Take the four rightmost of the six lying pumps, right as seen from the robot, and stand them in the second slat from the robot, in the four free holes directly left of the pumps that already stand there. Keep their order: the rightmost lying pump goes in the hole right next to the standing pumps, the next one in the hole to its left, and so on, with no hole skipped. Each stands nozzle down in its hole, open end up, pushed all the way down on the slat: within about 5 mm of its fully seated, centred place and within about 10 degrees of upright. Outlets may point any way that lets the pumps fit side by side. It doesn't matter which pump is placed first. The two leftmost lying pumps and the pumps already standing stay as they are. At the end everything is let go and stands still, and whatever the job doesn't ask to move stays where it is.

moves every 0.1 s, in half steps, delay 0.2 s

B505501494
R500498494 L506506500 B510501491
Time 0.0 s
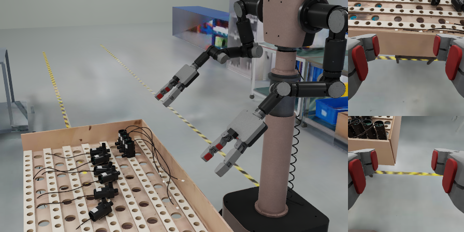C520 R485678797430566473463499593104e612617852 L541684604432569476465498594105e670616646 E500548

R500498494 L507506498 B515501488
L504504500 B518502487
L504504500 B519502486
L504504500 B519502486
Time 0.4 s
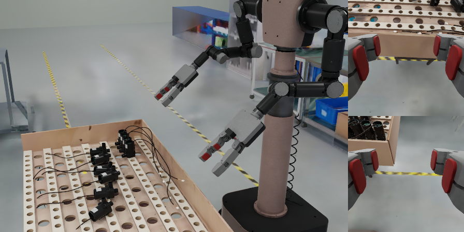C520 R484678798430566473464499593104e611617851 L538684605431569477466498594106e667616645 E500548

B519502486
B519502485
B519503485
B519503485
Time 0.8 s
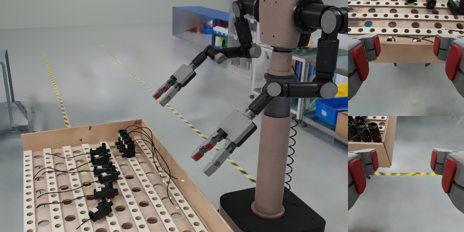C520 R481678800429566475466499594104e609617850 L529684606431569479468498595106e660616642 E500548

B519503485
B519502485
B519502485
B519502485
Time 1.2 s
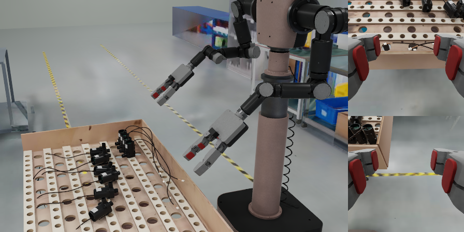C520 R478678803428566477469499595104e608617849 L521684607430569481471498596106e652616639 E500548

B519502485
B519502486
B519502486
B519502486
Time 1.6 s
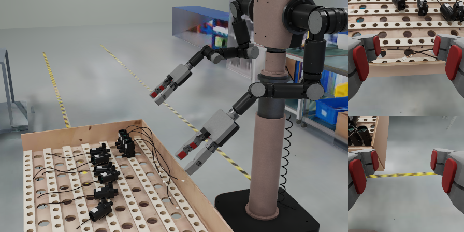C520 R475678805428566479472499596104e606617848 L512684608430569483474498596106e645616637 E500548

B519502485
B519502485
B519502485
B519502485
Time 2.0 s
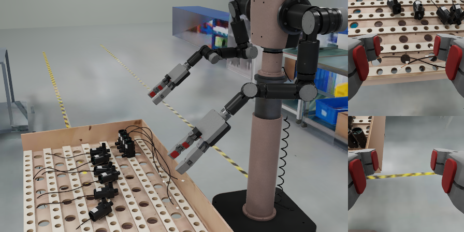C520 R472678808427566481474499597104e604617847 L504684610429569484476498597106e637616635 E500548

B519502485
B519502485
B519502486
B519501485
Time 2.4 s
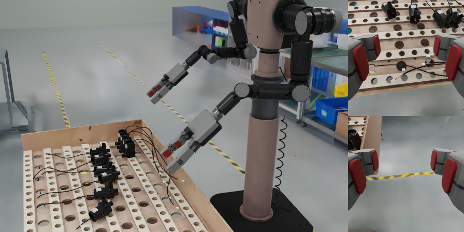C520 R469678811426566483477499597104e603617846 L496684612429569487479498598106e630616633 E500548

B519501485
B519501485
B519501485
B519501485
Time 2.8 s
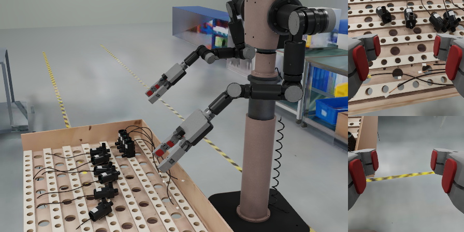C520 R467678813426566485480499598104e601617844 L488684614428569488482498598106e622616631 E500548

B519501485
B519501486
B519501486
B519501486
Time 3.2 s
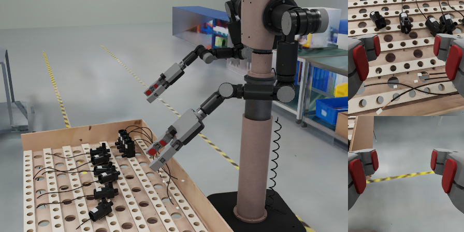C520 R464678816426566488483499598104e600617844 L480684616428569491485498599106e614616630 E500548

B519501485
B519501485
B519501485
B519501485
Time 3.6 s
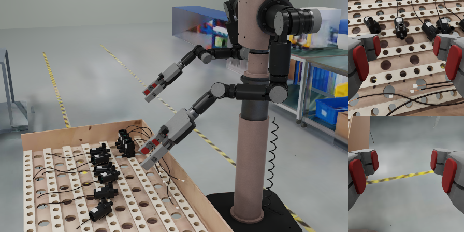C520 R462678819425566490485499599104e598617843 L472684619428569492487498599106e607616629 E500548

B519501485
B519501485
B519501485
B519501485
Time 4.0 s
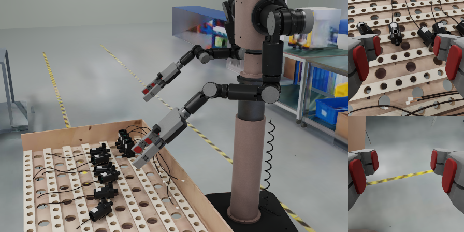C520 R460678822425566492488499599104e596617842 L464684621428569495490498600106e599616628 E500548

B519502485
B519502486
B519502486
B519501486
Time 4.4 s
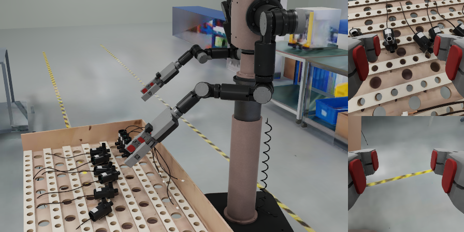C520 R457678825425566494491499600104e594617841 L456684625428569497493498600106e591616627 E500548

B519501485
B519501485
B519501485
B519501485
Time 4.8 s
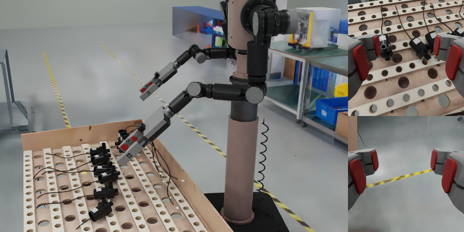C520 R455678828425566496494499600104e592617841 L448684628428569499496498600106e583616627 E500548

B519501485
B519501485
B520501485
B520501485
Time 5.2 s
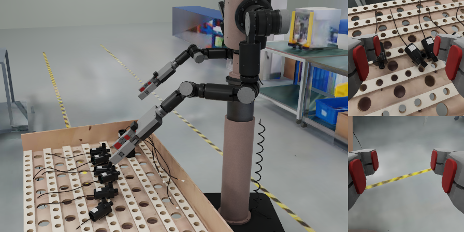C520 R453678832425566498497499600104e591617840 L440684631428569501499498600106e575616626 E500548

B520501485
B519501486
B519501486
B519502485
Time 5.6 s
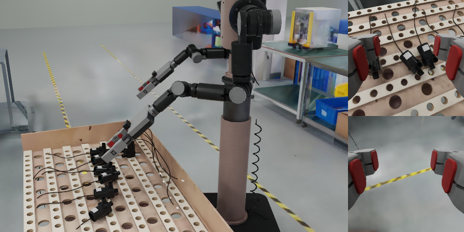C520 R451678835425566500499499600105e589617839 L432684635428569503502498600106e567616626 E500548

B519502485
B519502485
B519501485
B519501485
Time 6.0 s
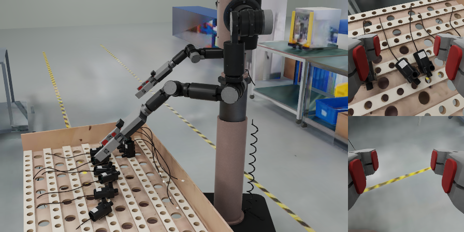C520 R449678838425566502502499600105e587617839 L425684639428569505504498600106e560616627 E500548

B519501485
B519501485
B519501485
B519501485
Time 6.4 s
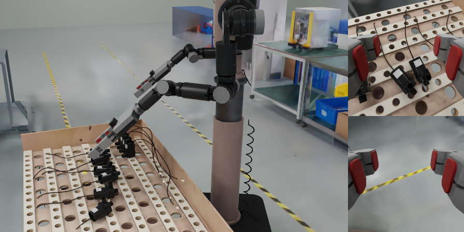C520 R447678842425566504505499600105e585617838 L417684643428569507507498600106e552616627 E500548

B520501486
B520502486
B520502485
B519502485
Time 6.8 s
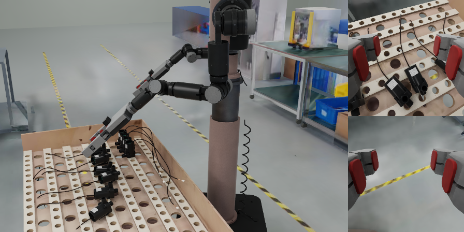C520 R445678845425566507508499600105e583617838 L410684648428569509510498599106e544616628 E500548

B519501485
B519501485
B519501485
B519501485
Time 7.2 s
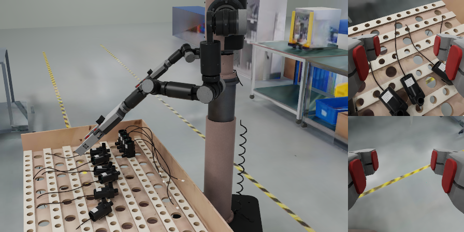C520 R444678849425566509511499599105e581617838 L403684652428569511513498599106e536616628 E500548

B519501485
B519501486
B519501486
B519502486
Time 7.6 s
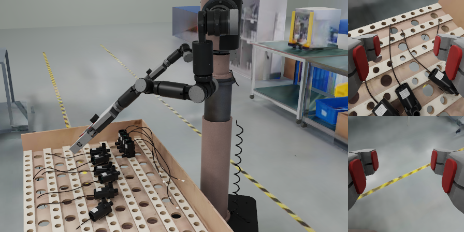C520 R442678852425566511514499599105e579617837 L396684657429569513516498599106e528616629 E500548

B520502485
B520502485
B520501485
B519501485
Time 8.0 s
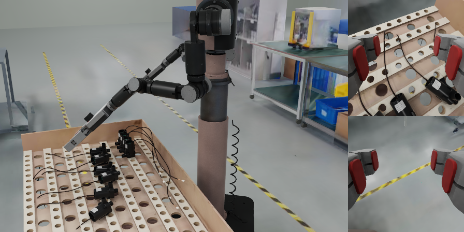C520 R440678856426566513516499599105e577617837 L389684662429569515518498598106e521616631 E500548

B519501485
B519501485
B519502485
B519502485
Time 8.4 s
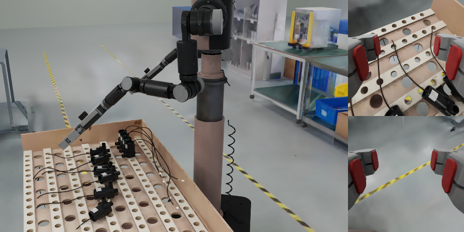C520 R439678860426566515519499598105e575617837 L382684667430569517521498598106e513616632 E500548

B519502486
B519501486
B520501485
B520501485
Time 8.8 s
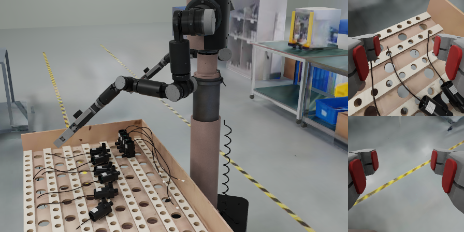C520 R438678863427566517522499598105e573617837 L375684672430569519524498597106e505616634 E500548

B520501485
B519502485
B519502485
B519502485
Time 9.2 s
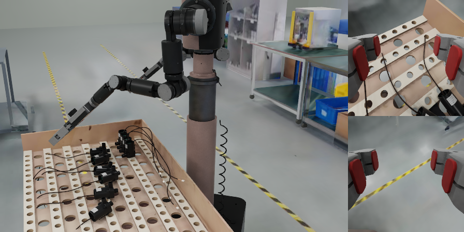C520 R437678867427566519524499597105e571617837 L369684678431569521526498596106e497616636 E500548

B519501486
B519501486
B519501485
B519502485
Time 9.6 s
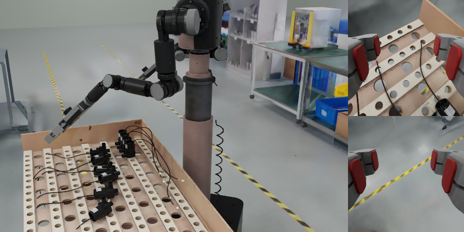C520 R436678871428566521527499596105e569617837 L362684684431569523529498596106e490616638 E500548

B519502485
B520502485
B520501486
B520501485
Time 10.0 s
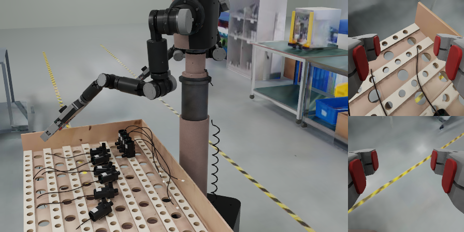C520 R435678874428566523530499595105e567617837 L356684690432569525532498595106e482616640 E500548

B520501485
B519502485
B519502485
B519502485
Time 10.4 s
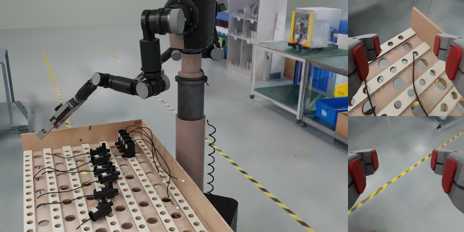C520 R434678878429566525533499595105e565617837 L350684696433569526534498594106e475616643 E500548

B519501485
B519501486
B519501486
B514501490
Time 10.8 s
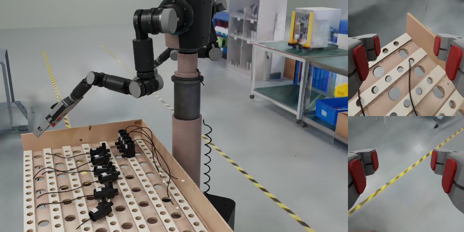C520 R433678882430566527535499594105e563617837 L344684702433569528537498593106e467616646 E500548

B509501493
B505501496
hold
hold
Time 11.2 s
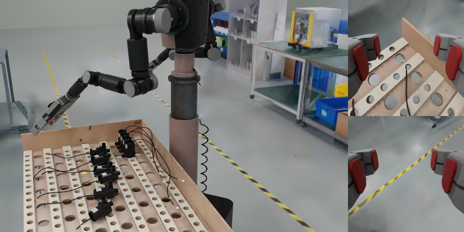C520 R432678885430566529537499593105e562617837 L340684707434569530539498592106e462616648 E500548

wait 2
L504510500500498496500e495498504
L516538498503490481500e481496512
L534570494505480465500e461488521
L553586493506472452500e445482529
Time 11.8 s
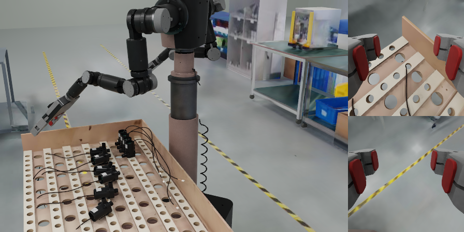C520 R432678885430566529537499593105e562617837 L341687706436571529537496593106e460615649 E500548

L582592494506468441500e434472539
L610578497504464433500e426464542
L631550497499460431500e425454542
L643516501496462432500e427448544
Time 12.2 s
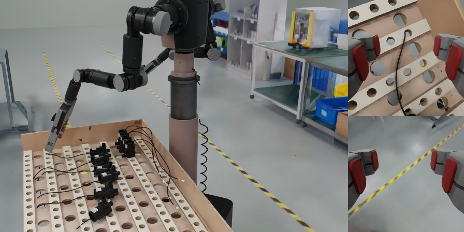C520 R432678885430566529537499593105e562617837 L357706703463591520512483598106e449610655 E500548

L648486501492466434500e433444541
L640458502490470441500e439442536
L620442502490476450500e453448528
L592446503493484462500e465458521
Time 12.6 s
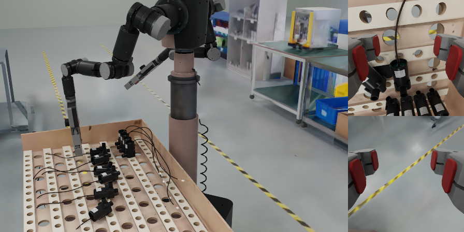C520 R432678885430566529537499593105e562617837 L388709702508599511476491597106e434600663 E500548

L553464502495492478500e481476512
L516486502498498494500e493492505
hold
hold
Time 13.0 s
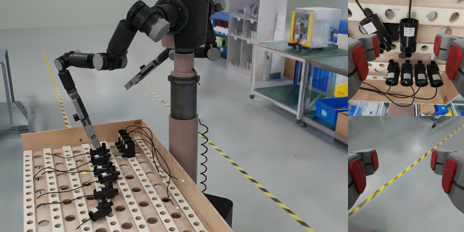C520 R432678885430566529537499593105e562617837 L405700702530595508465503594106e428593667 E500548

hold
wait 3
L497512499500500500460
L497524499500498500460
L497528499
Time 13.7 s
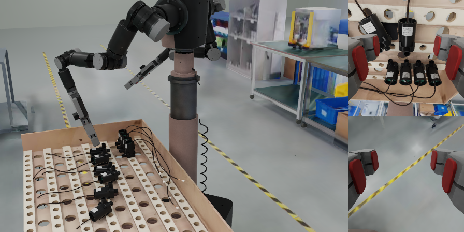C520 R432678885430566529537499593105e562617837 L404700703529595509465502594082e428592667 E500548

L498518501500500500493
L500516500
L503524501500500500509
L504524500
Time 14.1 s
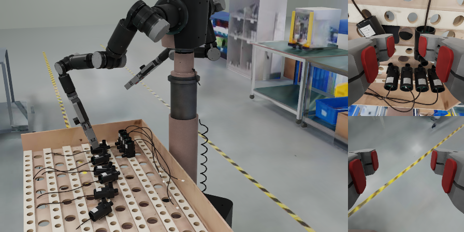C520 R432678885430566529537499593105e562617837 L404705702529595508464503593056e427591668 E500548

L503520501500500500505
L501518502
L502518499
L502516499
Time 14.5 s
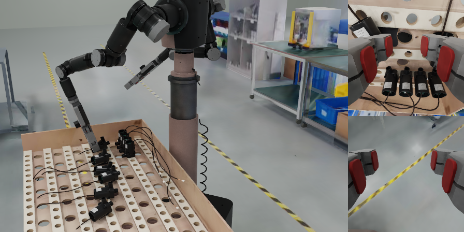C520 R432678885430566529537499593105e562617837 L405710702529595509464503593058e425589670 E500548

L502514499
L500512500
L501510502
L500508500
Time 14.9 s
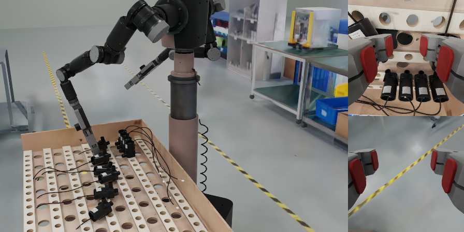C520 R432678885430566529537499593105e562617837 L405713702529595509464503593059e424586672 E500548

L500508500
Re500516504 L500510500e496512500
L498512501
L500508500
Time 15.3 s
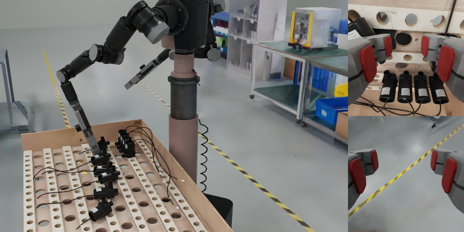C520 R432678885430566529538499593105e562618837 L405715703529595509464502593061e423585672 E500548

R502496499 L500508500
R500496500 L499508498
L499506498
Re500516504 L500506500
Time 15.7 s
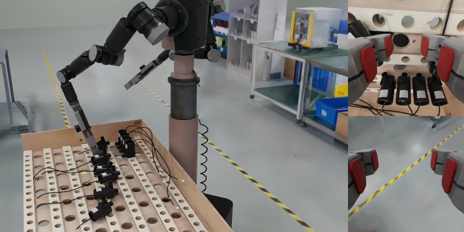C520 R432678885430566529537499593105e562619837 L404715704528596510464501593058e422586673 E500548

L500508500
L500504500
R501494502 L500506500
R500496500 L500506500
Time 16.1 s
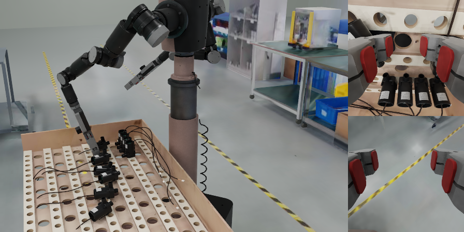C520 R433679885430566529537499593105e562621838 L406717704529595509464502593059e422587672 E500548

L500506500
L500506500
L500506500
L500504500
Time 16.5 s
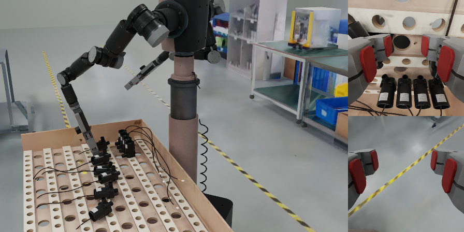C520 R433679885430566528537499593105e562621838 L405718704528595509464502593060e422587672 E500548

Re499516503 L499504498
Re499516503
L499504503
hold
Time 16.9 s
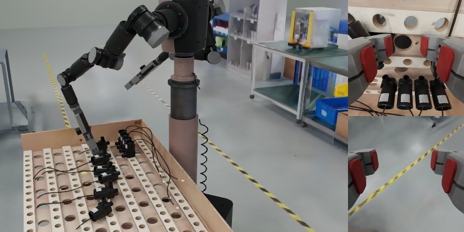C520 R433679885430566529538499593105e561622838 L405718703529595509464502593059e422588672 E500548

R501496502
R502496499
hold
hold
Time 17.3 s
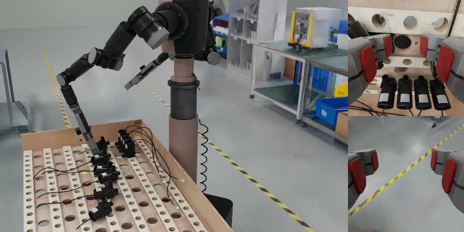C520 R433679885430566529537500593105e561623838 L405718704529595509464502593059e422589672 E500548

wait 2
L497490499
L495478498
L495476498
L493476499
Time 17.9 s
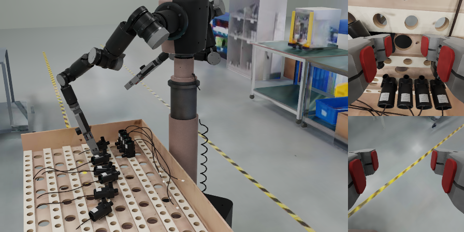C520 R432679885430566528537500593105e561623838 L405718703530595509464503593059e421588672 E500548

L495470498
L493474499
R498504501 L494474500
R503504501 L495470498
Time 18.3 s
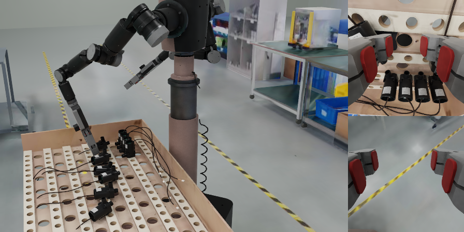C520 R432677885430565528537499593105e561621838 L404713702530595508464503593059e421584672 E500548

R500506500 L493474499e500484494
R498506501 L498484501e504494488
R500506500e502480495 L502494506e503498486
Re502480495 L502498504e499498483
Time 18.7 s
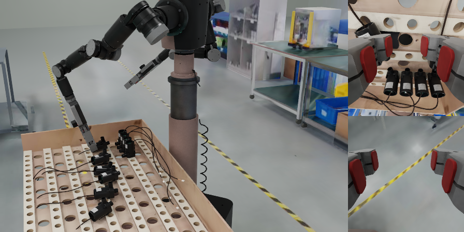C520 R432677885430566528537499593105e562618838 L402708701530595508464504593060e420580673 E500548

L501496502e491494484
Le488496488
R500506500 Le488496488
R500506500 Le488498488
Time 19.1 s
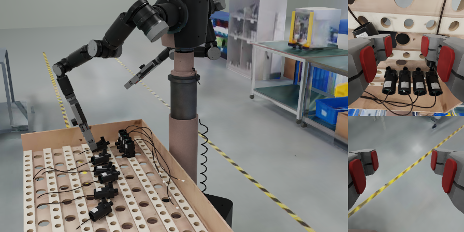C520 R432678885430566528537499593105e562616837 L402707703529595509464502593060e422580673 E500548

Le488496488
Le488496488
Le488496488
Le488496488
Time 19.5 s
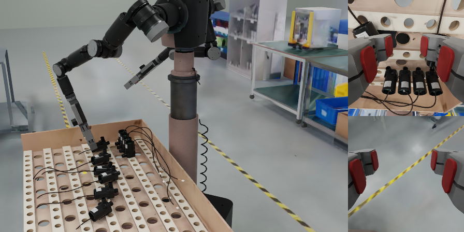C520 R432678885430565528537499593105e562616837 L402707703529595509464502593058e422580673 E500548

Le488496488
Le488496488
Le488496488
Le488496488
